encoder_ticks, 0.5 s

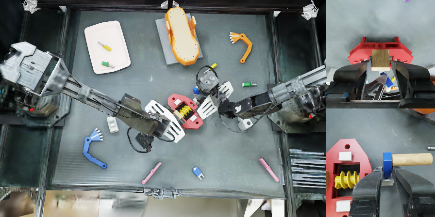R joints 16 1 45 -68 42 116, 28 -105 62, 50 49 -71, 69 -72 0, 11. L joints -18 21 3 32 54 101, -62 -27 79, 33 -34 -88, 72 69 0, 34. Camera -284 22 937, 28 0 -96, 2 -100 1
2234,2057,2564,1272,2530,3372,11,1840,2290,2084,2407,2667,3196,34

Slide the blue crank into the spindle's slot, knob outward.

2246,2066,2578,1271,2522,3387,0,1841,2293,2083,2405,2669,3196,0
